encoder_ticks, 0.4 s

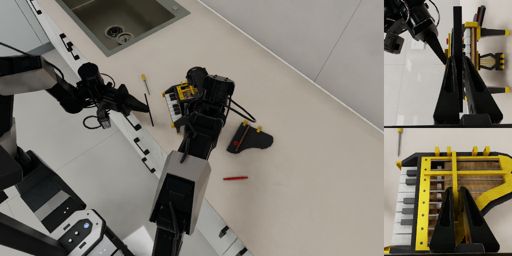R joints 21 125 -109 20 28 -20, 483 -71 122, 48 71 -51, 82 -57 -1, 5. L joints -25 119 -44 -76 -47 92, 363 24 101, 28 -96 1, 0 0 -100, 9. Camera 96 -385 750, 40 33 -85, 63 -77 -1
2291,3469,813,2280,2362,1818,5,1761,3402,1543,1183,1515,3098,9

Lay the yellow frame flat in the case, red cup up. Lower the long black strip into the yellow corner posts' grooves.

2294,3465,837,2252,2355,1821,0,1761,3402,1543,1183,1515,3098,0
